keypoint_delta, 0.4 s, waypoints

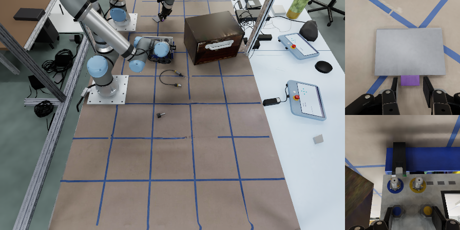R -45 868 1040, 6 58 81, -100 0 7, 56. L -89 980 1532, -28 89 35, 79 0 62, 38. Camera 1006, 0 87 49, 100 0 0

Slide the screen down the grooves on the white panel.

R500500500460500502540500497 L496510505496500497504500502
